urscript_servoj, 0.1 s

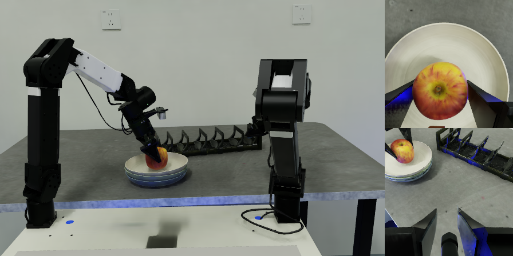R joints -20 49 40 -54 -47 -56, 219 -246 158, 52 58 -62, 74 -67 -1, 25. L joints -36 99 69 -40 15 39, 282 44 73, 9 -40 -91, -98 -22 0, 68. Camera -827 -90 467, 96 2 -27, 1 -100 -3
servoj([-0.3513, 0.8536, 0.6994, -0.9351, -0.8268, -0.9731]) # right
rq_move(181) # right
servoj([-0.6334, 1.7275, 1.1964, -0.6934, 0.2623, 0.6755]) # left
rq_move(57) # left

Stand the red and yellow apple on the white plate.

rq_move(179) # right
servoj([-0.6320, 1.7411, 1.1895, -0.6805, 0.2646, 0.6764]) # left
rq_move(94) # left
